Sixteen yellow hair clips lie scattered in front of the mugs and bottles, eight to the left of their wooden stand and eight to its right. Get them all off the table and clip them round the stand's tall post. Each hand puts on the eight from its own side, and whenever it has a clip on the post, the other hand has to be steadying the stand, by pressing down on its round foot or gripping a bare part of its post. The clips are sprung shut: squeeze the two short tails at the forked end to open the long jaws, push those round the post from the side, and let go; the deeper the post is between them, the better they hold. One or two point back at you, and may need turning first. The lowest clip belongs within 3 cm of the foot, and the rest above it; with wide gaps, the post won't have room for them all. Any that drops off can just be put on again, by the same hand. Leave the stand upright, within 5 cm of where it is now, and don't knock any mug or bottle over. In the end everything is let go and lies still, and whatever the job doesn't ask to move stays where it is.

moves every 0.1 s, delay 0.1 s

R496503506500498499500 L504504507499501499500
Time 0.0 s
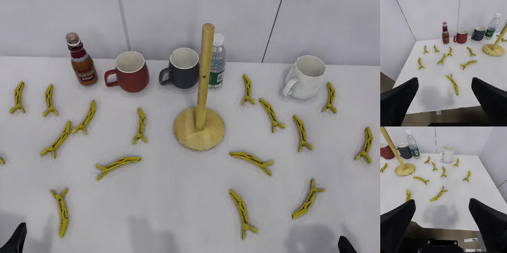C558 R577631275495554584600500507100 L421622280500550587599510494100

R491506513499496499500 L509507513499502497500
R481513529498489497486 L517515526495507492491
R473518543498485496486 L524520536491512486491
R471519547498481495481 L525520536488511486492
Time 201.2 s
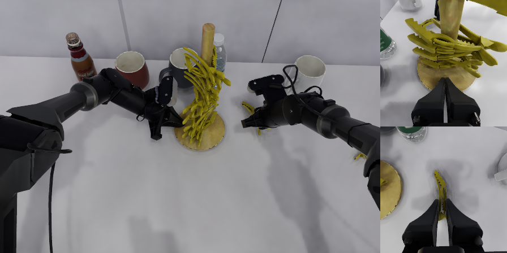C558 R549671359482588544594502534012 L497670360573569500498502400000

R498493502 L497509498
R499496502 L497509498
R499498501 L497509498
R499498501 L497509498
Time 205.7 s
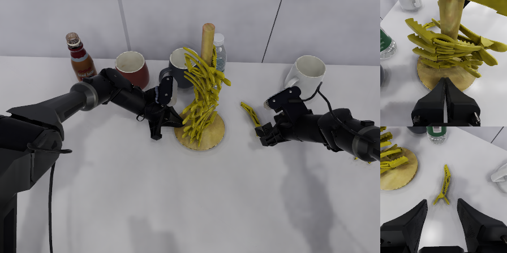C558 R553667351464579550582502557055 L497670360573569500498502400000

L496509498
R498511502500501500500 L496509498
R495523504500503500500 L497509498
R495527505499503499500 L497509498
R496527504499503499500 L497509498
R498517502 L497509498
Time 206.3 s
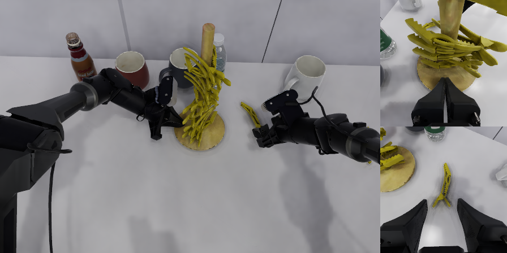C558 R552671353465578551584502554055 L497670360573569500498502400000

R499511501 L497509498
R499507500 L496509498
R499507499 L496509498
R499507499 L497509498
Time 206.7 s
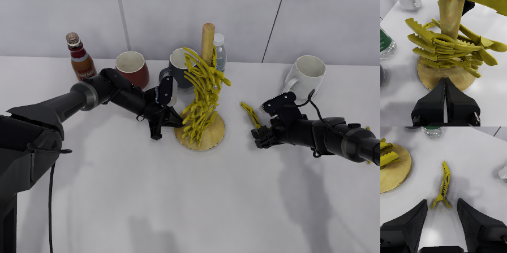C558 R552673353465578552585502553055 L497670360573569500498502400000

R499507498 L497509498
R499506499 L497509498
R500504499 L496509498
R500501500500500499460 L496509498
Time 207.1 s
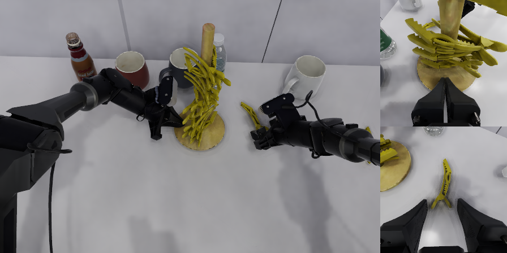C558 R552675353466579551585502553055 L497670360573569500498502400000

R500500500500500500460 L496509498
R501492498500500500460 L497509498
R502485497500500500477 L497509498
R502465493501500501477 L497509498
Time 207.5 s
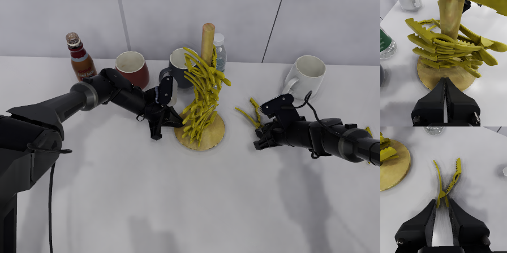C558 R552675353466579551585502553023 L497670360573569500498502400000

R501447489502500502477 L497509498
R498431484 L497509498
R497423480500501500490 L496509498
R497417479 L496509498
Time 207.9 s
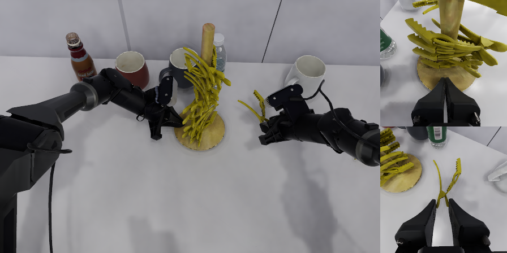C558 R551659349465578552585503553023 L497670360573569500498502400000

R496415478500502498490 L497509498
R497415477500503499490 L497509498
R497415476500503499490 L497509498
R497415475500503499490 L497509498
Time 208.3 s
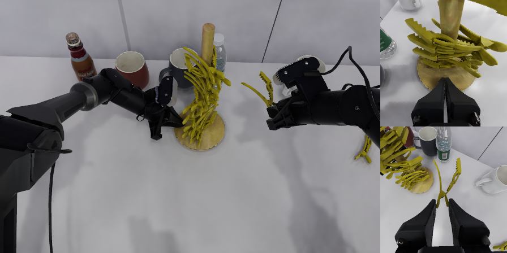C558 R549633342466579551585503552023 L497670360573569500498502400000

R497415475500503499490 L496509498
R490427472501503500490 L496509498
R483440470501503500490 L497509498
R463462465 L497509498
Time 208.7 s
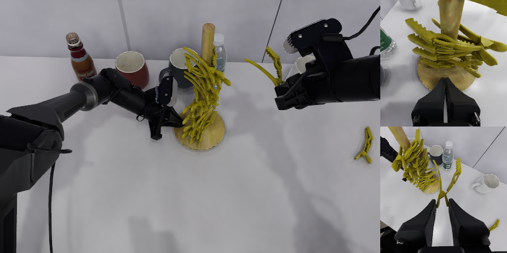C558 R545608334467580551586503552023 L497670360573569500498502400000

R449477462500503501490 L497509498
R451490475501503501490 L497509498
R460496490502504502490 L496509498
R475500504502504501490 L496509498
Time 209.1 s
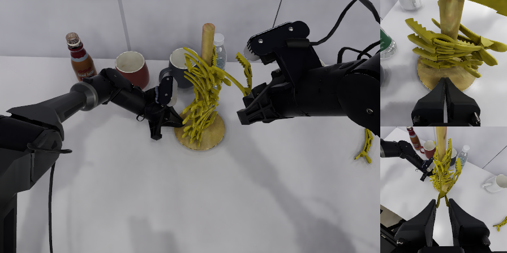C558 R528602323467580549585504552023 L497670360573569500498502400000

R485502511502504500490 L496509498
R493497511503503500490 L497509498
R497494508504502501490 L497509498
R499492506504501502490 L497509498
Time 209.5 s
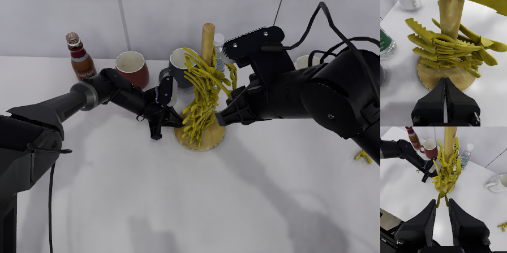C558 R523605324470581549587502549023 L497670360573569500498502400000

R500491505503501502490 L497509498
R500492504503501501490 L497509498
R501493504 L497509498
R501494503 L497509498
